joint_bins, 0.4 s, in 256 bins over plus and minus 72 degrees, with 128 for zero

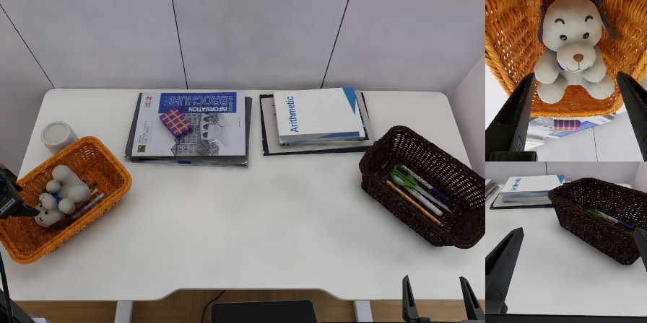R joints 1 2 0 1 -3 -1, 122 -339 192, 100 -4 -2, -4 -100 1, 98. L joints 30 118 -91 60 -14 -105, 320 460 142, 18 -19 -97, 73 68 0, 73. Camera -1 19 873, 49 -2 -87, -2 -100 2

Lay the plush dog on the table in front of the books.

128 128 128 128 128 128 255 127 139 133 118 120 134 188
